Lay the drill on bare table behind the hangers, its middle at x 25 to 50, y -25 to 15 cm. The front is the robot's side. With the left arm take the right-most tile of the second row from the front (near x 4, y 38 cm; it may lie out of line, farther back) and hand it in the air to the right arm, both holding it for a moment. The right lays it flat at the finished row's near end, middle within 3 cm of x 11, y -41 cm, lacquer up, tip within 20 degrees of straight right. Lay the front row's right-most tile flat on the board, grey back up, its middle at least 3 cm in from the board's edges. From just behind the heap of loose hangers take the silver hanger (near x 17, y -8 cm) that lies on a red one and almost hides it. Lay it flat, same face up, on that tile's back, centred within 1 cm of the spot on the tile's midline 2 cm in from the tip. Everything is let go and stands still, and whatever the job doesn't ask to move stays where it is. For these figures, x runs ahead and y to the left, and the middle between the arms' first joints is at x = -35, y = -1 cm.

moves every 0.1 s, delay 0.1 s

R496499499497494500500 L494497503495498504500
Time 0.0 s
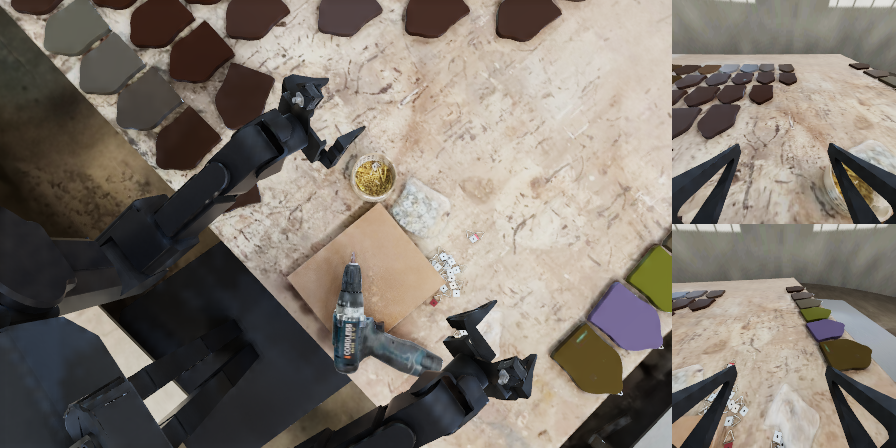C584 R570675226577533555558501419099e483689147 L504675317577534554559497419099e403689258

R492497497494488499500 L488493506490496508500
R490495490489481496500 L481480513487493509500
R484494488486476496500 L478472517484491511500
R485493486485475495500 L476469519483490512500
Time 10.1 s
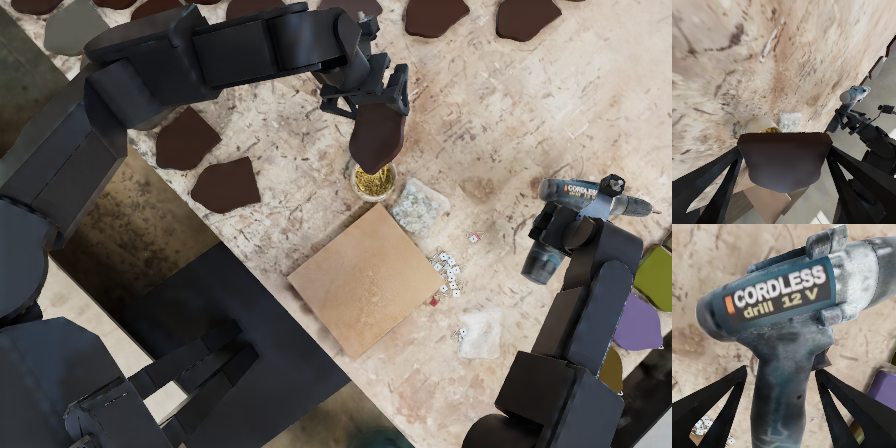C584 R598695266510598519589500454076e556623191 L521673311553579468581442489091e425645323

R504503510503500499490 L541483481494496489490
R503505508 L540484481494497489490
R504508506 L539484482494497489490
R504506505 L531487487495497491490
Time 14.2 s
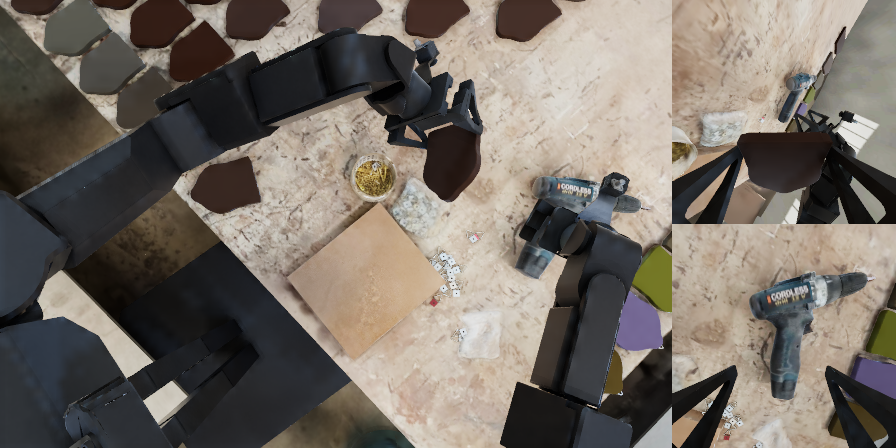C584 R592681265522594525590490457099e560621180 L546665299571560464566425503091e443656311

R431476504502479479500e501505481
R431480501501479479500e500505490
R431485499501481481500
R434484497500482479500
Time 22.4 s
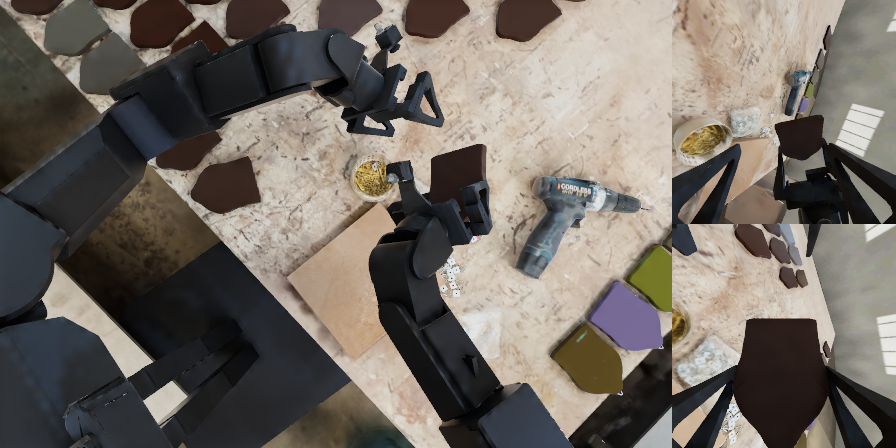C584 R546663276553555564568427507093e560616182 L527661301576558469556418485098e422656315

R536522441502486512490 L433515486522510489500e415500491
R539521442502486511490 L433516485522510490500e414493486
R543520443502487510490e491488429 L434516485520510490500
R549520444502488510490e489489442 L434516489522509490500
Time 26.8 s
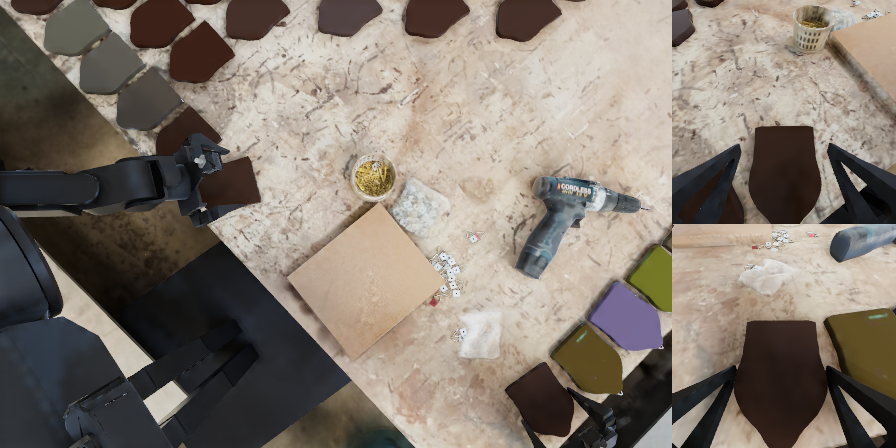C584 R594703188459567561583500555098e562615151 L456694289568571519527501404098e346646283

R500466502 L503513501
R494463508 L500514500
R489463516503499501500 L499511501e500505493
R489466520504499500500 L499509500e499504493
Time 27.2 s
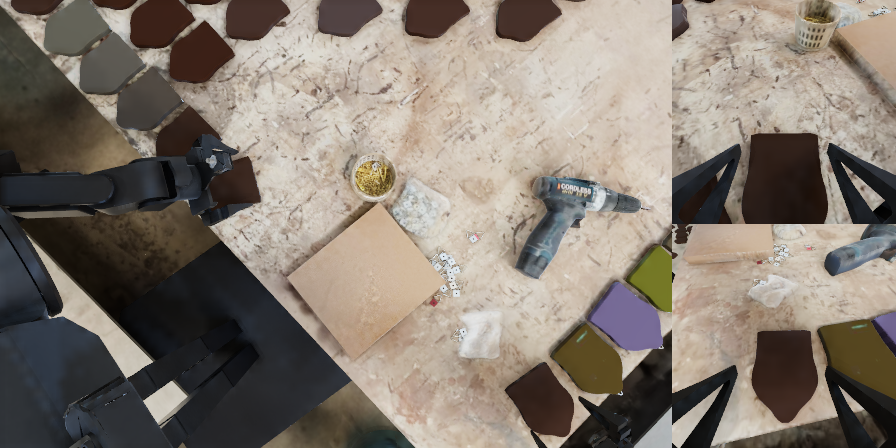C584 R593692188460569560584501554099e562606144 L457698290568571519527501404098e349650283

R492480514503498500500 L499505501
R496490506 L498502501
R499498500 L499499501
R500498501e499501495
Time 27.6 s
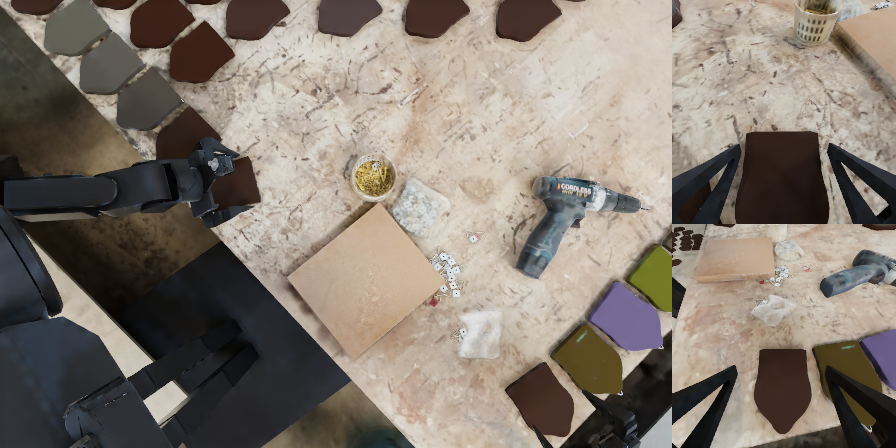C584 R591685192459568561583500555099e561602141 L457700289567571519527500404098e349651281

R500498501
R499498502
R498501498
R498501498
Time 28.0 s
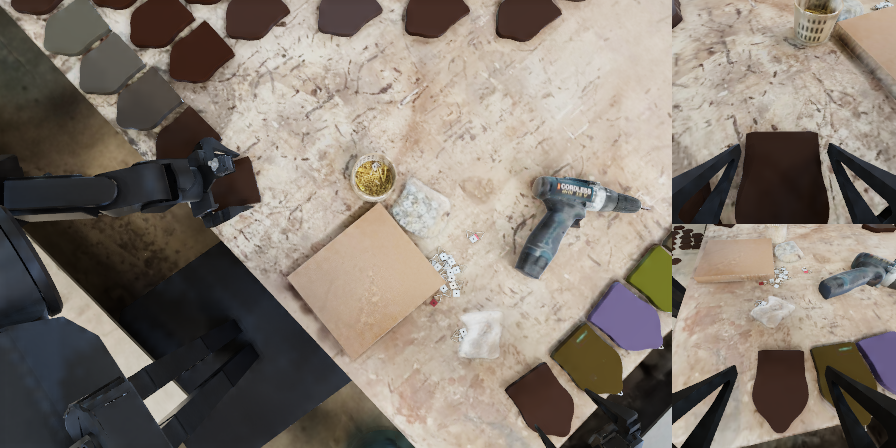C584 R591685193459568561583499556099e561602140 L457700289567571519527500404098e349651281

R498501498
R498501498
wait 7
R490496506502501501500 L500503501
R481492512504501502500 L500505502
R467486518507500505500 L499507501
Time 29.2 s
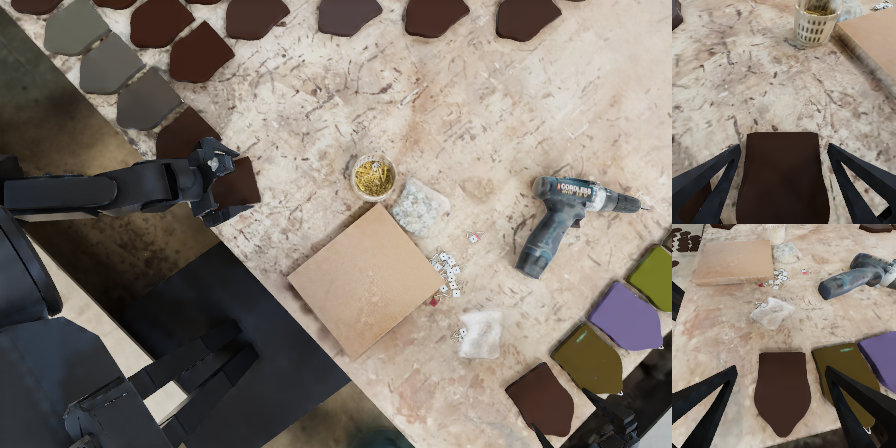C584 R589684194460566563584499554099e560602137 L457700289568571519527500404098e349651281

R459483524509500506500 L498509501
R453481527509498506500 L499509499
R451481527509498506500 L499510499
R451481528510499506500 L500507499
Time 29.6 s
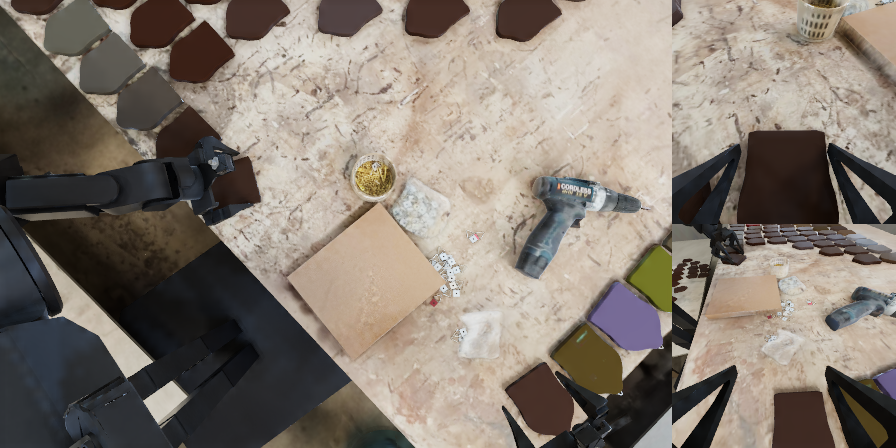C584 R574677203457555571586500552099e557602129 L457702291567571520527501404098e349651281

R450481526510499507500 L500505498
R450482524509498507500 L501503497499500500477
R451482526508499507500e495510491 L501502497499500500477
R453484525507499511500e497514497 L501502499499500500484
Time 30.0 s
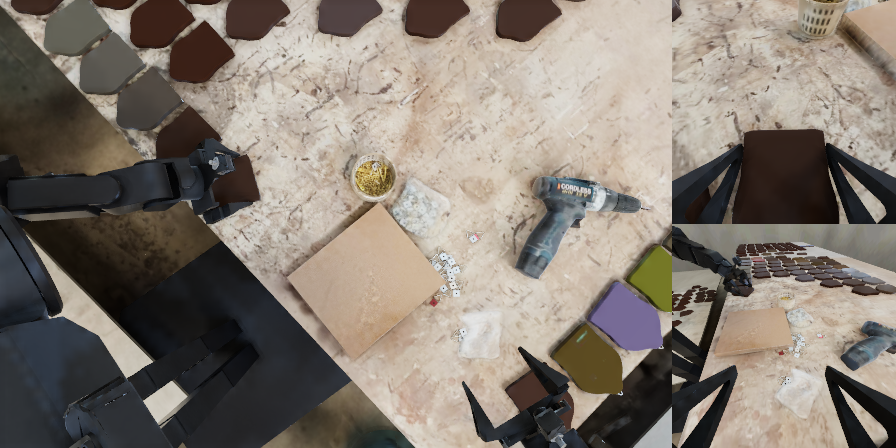C584 R557670214454541579587501550099e555603124 L457703291567571520527501404092e349651281

R453485524507498515500 L501502499499500500484
R458490523504499518500 L503494500500500500484
R457492525503498522500 L506486501
R455497525502497523500 L512473501498500497490
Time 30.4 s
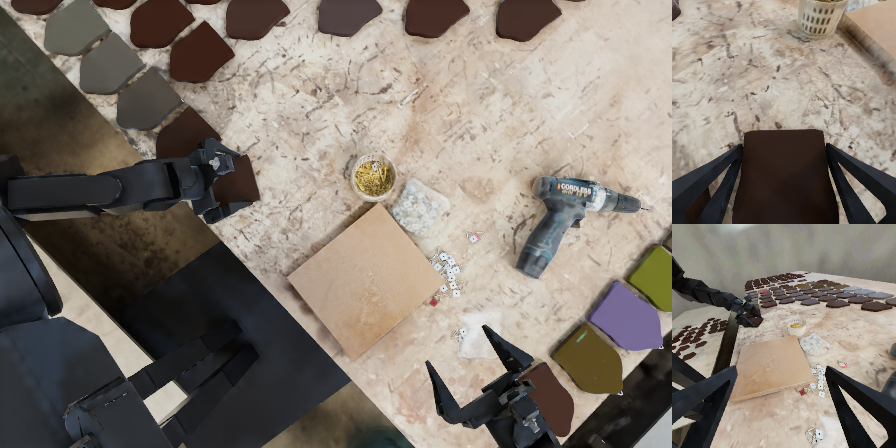C584 R541662223449522583586517549099e554608124 L457703291566572520527501404092e349651281

R456498524502497523500 L518461500497501494490
R456496523502497523500 L526452498494501486490
R456495523502498523500 L531449494491501480490
R456495523503497523500e501532522 L532451490488501477490
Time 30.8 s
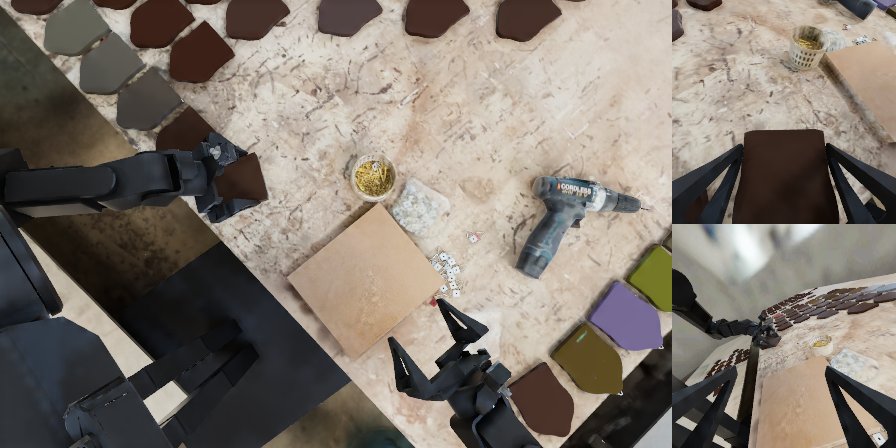C584 R527660233445501583576542550099e557616132 L464691289574566513527488404092e351653282

R455495522503497524500e499535523 L535450486484501474490
R457493524503499524500 L535451486483501474490
R458490524503498523500 L535451486484500474490e521532480
R457490523503497523500 L534452487484500474490e527536477
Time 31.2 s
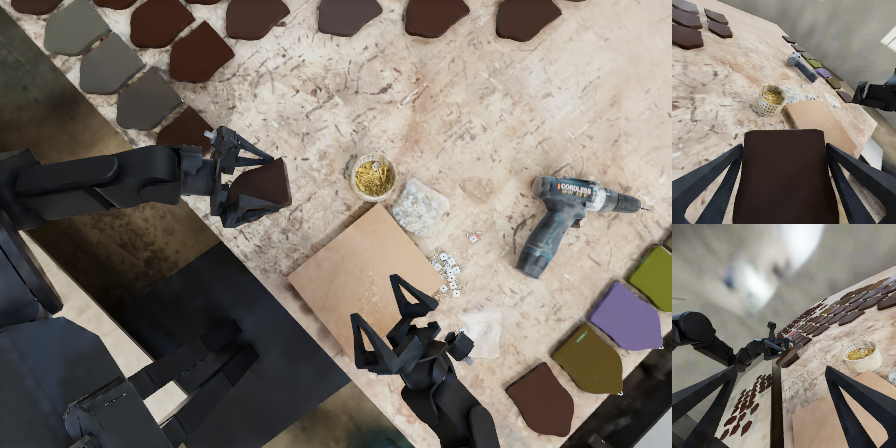C584 R512657241449479583558563551099e556628140 L477673283592539498516458411092e356659280

R456493523503497523500 L534451485481500473490
R461493522502497518500e489536528 L533455488483500474490
R467493521501498514500e489531525 L534455485483501474490
R480488520502500508500 L534459483481501475490
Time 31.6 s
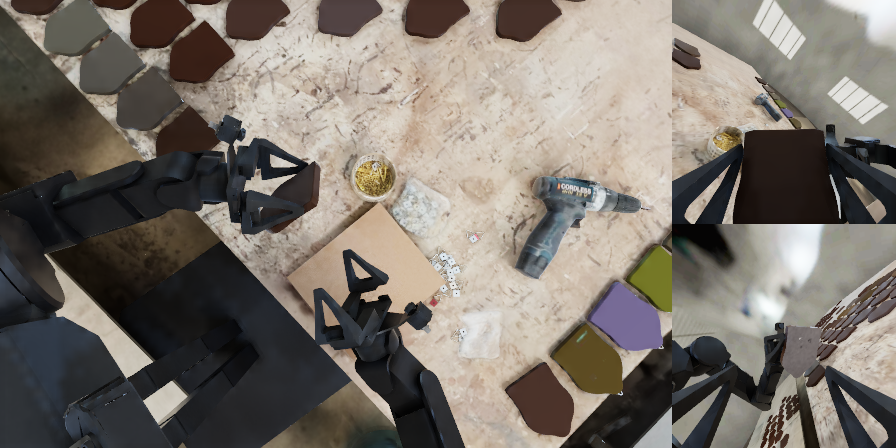C584 R498654250456464582538576553099e553640151 L491653277600500494495435424092e369673271

R484487520502499503500 L533458484481501475490
R490487517 L527466486484502480490
R492488515 L522474489489502485490
R495491510 L512487494494501493490
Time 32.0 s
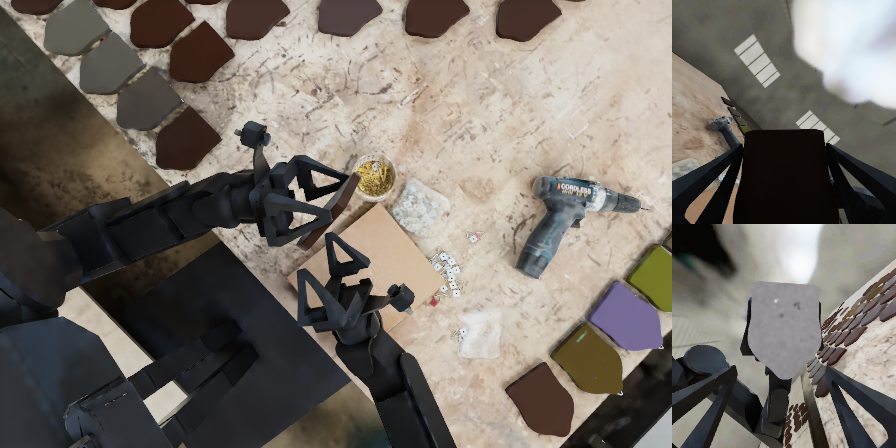C584 R493652256459461582534577553099e552645156 L502638272594467497472425441092e386684262

R497493506 L505496497497501498490
R498495504 L500499498
R498496504
R498496504
R498496504
R498496504
R498496504
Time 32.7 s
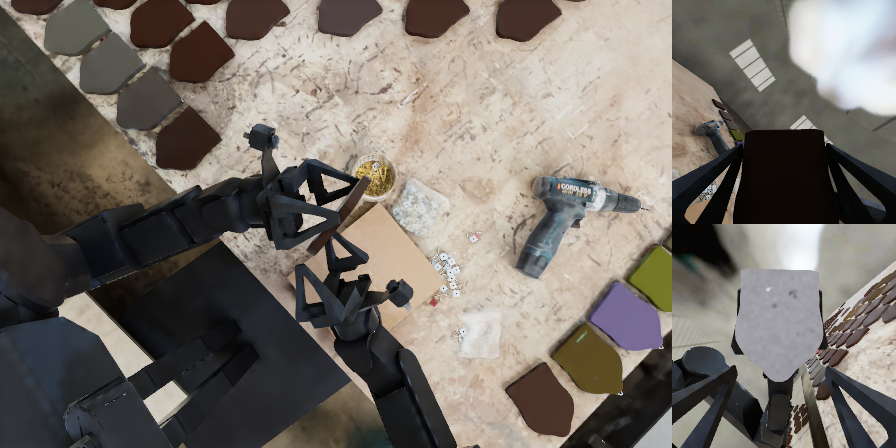C584 R492651257458461582534577554099e552645158 L504636271593464498469424443092e390686261

R499496503
R500498502
hold
hold
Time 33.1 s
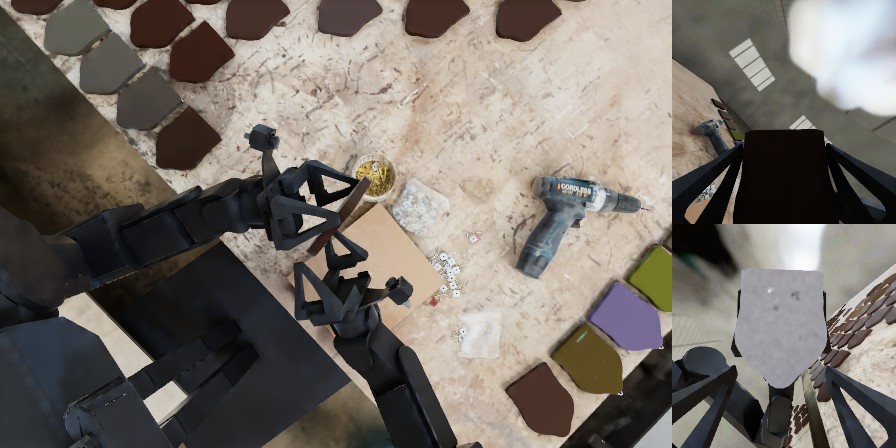C584 R492650258458460581534577555099e552644159 L504636270593463497468424444092e390686261

hold
R503497503
R506494504499499501500
R508492506
R509492506500499500500
R509492507
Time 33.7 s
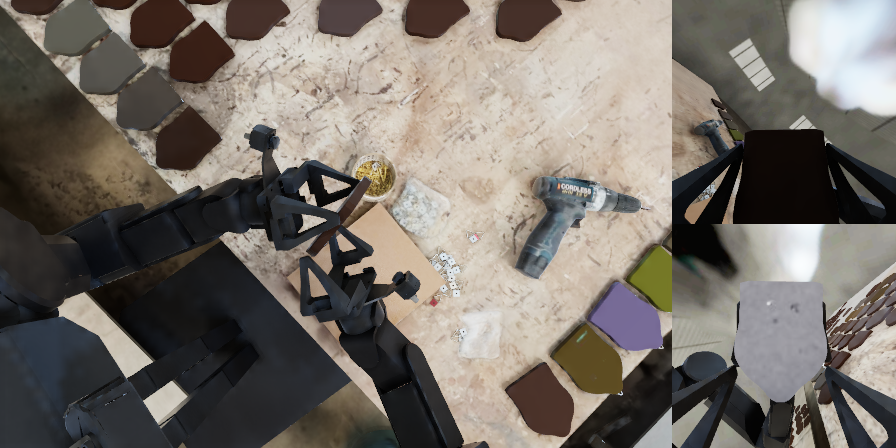C584 R494647260458460581532578554099e553642160 L504636270593463497468424444092e390686261

R509492509
R510491511
R510491511
R507495507
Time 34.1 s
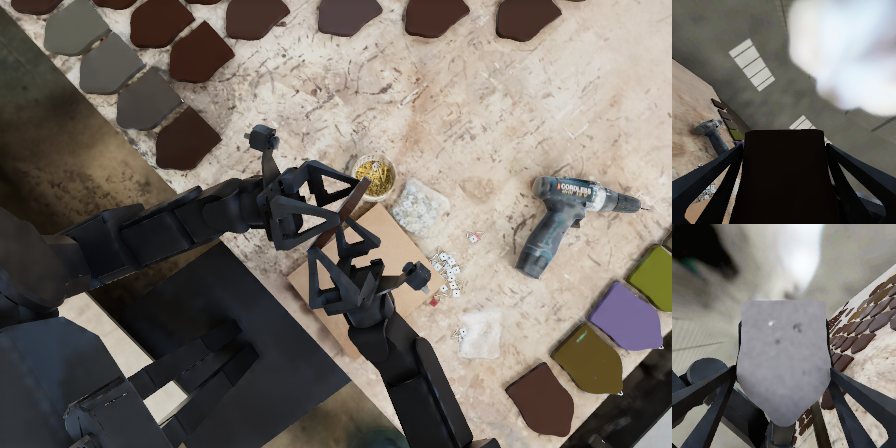C584 R497643263457460581531578555099e555640162 L504635270593463497468424444092e390686261

R504498503
R503501501
R502501501
R502501501
R502501501
R502501501
R502501501
R502501500
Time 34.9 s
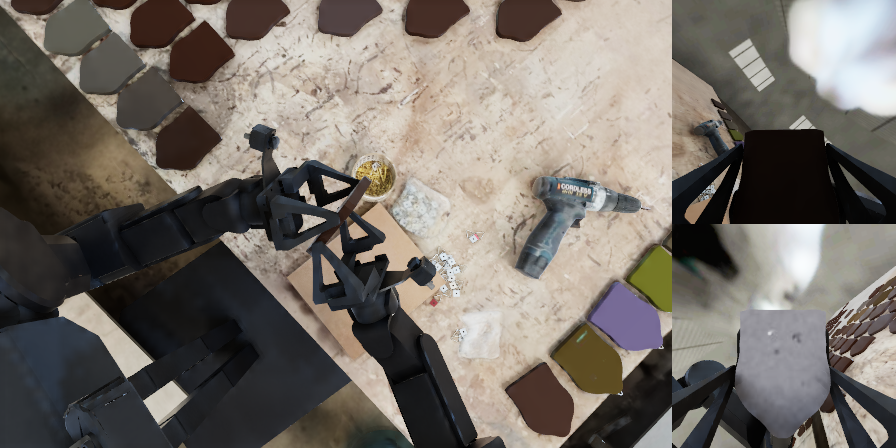C584 R498642264457460581531578555099e555639163 L504635270593463497468424444092e390686261

hold
hold
hold
R501501500500500500477
R501501500500500500477
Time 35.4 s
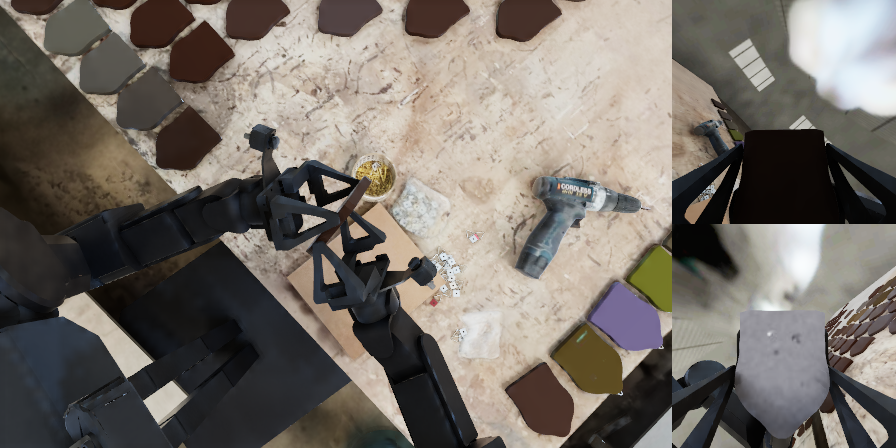C584 R498642264457460581531578555096e555639163 L504635270593463497468424444092e390686261

R500500500500500500483
R500500500500500500483
R500500500500500500483
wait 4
L500500501500500500514
L500500501500500500508
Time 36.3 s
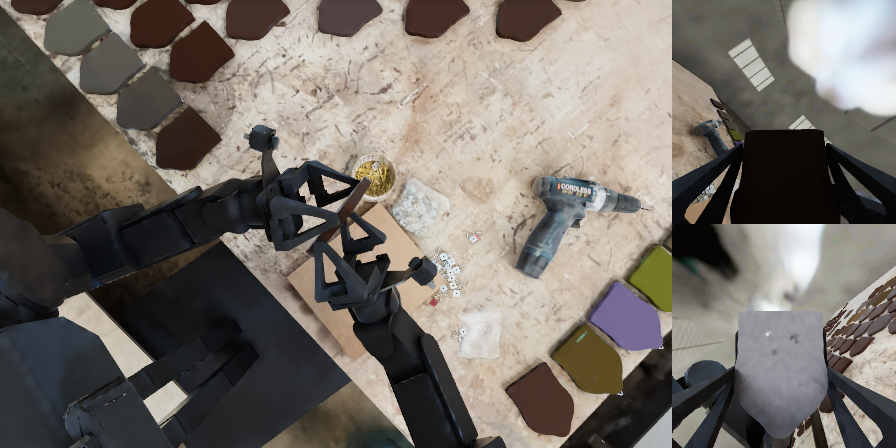C584 R498642264457460581532578555093e555639163 L504635270593463497468424444092e390686261

L500500500500500500507
hold
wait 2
R504504493 L492503501
R508508485499500499490 L484506502500501501500
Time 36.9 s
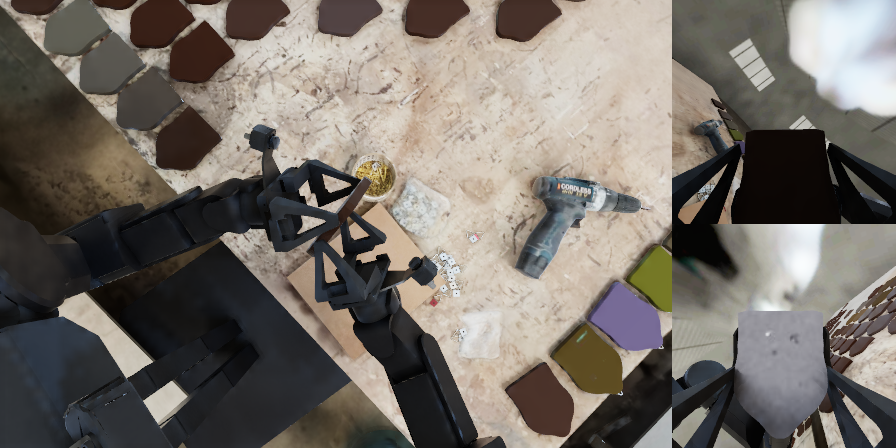C584 R498642264457460581531577555093e555638162 L504635270593463497467424444098e389685261

R513518480495500493490 L489512508500504509500
R516526476492501489490 L495514513500507516500
R513527480488500483490 L511502519502510519500
R510524486485499478490 L524493523502512521500
